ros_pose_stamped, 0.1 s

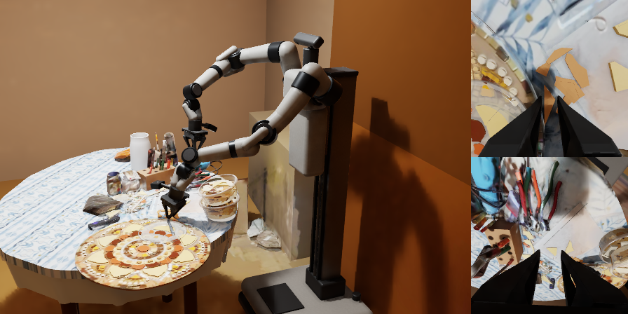R 404 -211 181, 8 4 -100, -39 92 1, 32. L 568 23 16, 19 -24 -95, -78 -62 0, 24. Camera 922 1696 870, -33 -88 -34, -94 35 0
right_pose: {position: {x: 0.4043, y: -0.2114, z: 0.1809}, orientation: {x: -0.197, y: 0.979, z: 0.014, w: 0.043}}
right_gripper: {position: 0.0324}
left_pose: {position: {x: 0.5676, y: 0.0231, z: 0.0164}, orientation: {x: 0.891, y: -0.428, z: 0.138, w: 0.068}}
left_gripper: {position: 0.0244}

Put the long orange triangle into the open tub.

right_pose: {position: {x: 0.4042, y: -0.2112, z: 0.1807}, orientation: {x: -0.197, y: 0.979, z: 0.014, w: 0.043}}
right_gripper: {position: 0.0334}
left_pose: {position: {x: 0.5682, y: 0.0221, z: 0.0147}, orientation: {x: 0.890, y: -0.429, z: 0.138, w: 0.068}}
left_gripper: {position: 0.0247}
